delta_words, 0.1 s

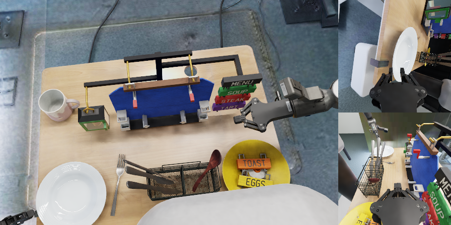R 177 695 247, -94 32 -14, -15 -1 99, 0. L -401 854 14, 67 58 45, 53 -81 25, 20. Camera 912, 0 93 36, 100 0 0

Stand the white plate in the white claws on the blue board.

R right 0 tipaway 0 L left 4 down 3 near 1 tipnear 1 ccw 1 open 1
